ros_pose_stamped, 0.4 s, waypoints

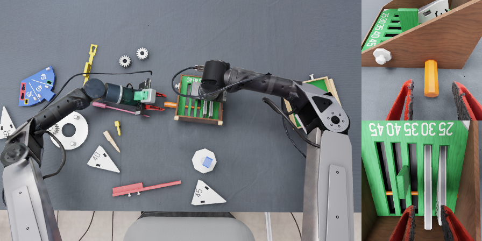R 452 -75 96, -3 1 -100, -14 -99 -1, 23. L 452 75 46, -11 -86 -49, -99 13 0, 39. Camera 279 0 995, 11 1 -99, -2 -100 -1
right_pose: {position: {x: 0.4516, y: -0.0755, z: 0.0956}, orientation: {x: -0.998, y: 0.068, z: 0.014, w: 0.004}}
right_gripper: {position: 0.0234}
left_pose: {position: {x: 0.4516, y: 0.0750, z: 0.0455}, orientation: {x: 0.569, y: -0.650, z: 0.334, w: 0.377}}
left_gripper: {position: 0.0389}

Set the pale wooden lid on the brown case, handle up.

right_pose: {position: {x: 0.4518, y: -0.0755, z: 0.0957}, orientation: {x: -0.998, y: 0.068, z: 0.014, w: 0.004}}
right_gripper: {position: 0.0236}
left_pose: {position: {x: 0.4531, y: 0.0837, z: 0.0497}, orientation: {x: 0.570, y: -0.650, z: 0.335, w: 0.374}}
left_gripper: {position: 0.0394}
